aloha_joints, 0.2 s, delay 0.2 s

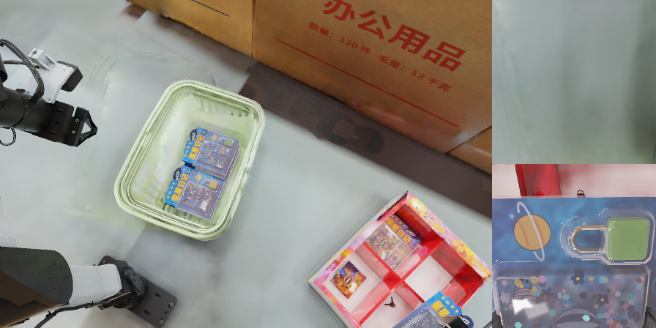R joints -39 71 65 -70 -15 74, 212 -317 188, 34 5 -94, -88 37 -30, 67. L joints 51 89 91 -78 13 39, 229 422 237, 32 5 -94, 18 -98 1, 82. Camera 147 -5 783, 30 16 -94, 48 -87 0
[0.887, 1.551, 1.591, -1.361, 0.222, 0.677, 0.83, -0.680, 1.232, 1.130, -1.230, -0.261, 1.292, 0.68]

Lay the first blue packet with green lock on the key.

[0.887, 1.551, 1.591, -1.361, 0.222, 0.677, 0.84, -0.772, 1.290, 1.059, -1.176, -0.435, 1.241, 0.57]
